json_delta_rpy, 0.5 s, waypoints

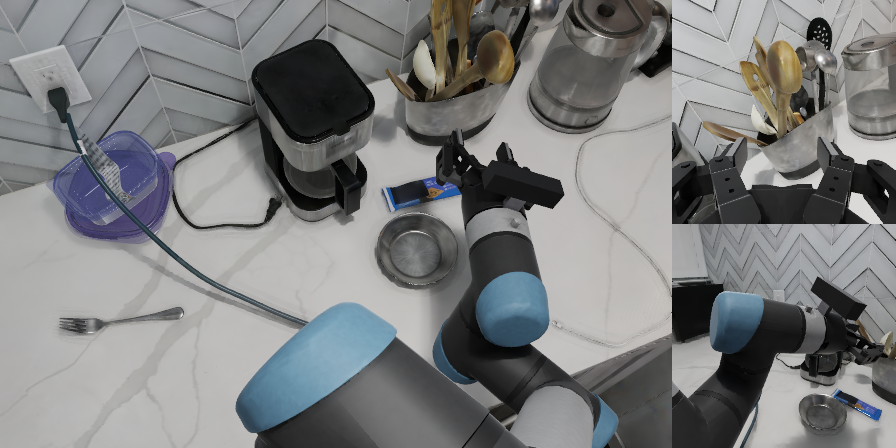R 528 -418 260, 89 -36 -28, -44 -84 -31, 62. Camera 119 -49 1025, 43 -16 -89, -36 -93 0

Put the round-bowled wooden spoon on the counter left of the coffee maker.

{"arm": {"position": {"x": 51.6, "y": -22.2, "z": -22.6}, "rotation": {"roll": -2.0, "pitch": -6.0, "yaw": 0.2}, "grip": 0.74}}
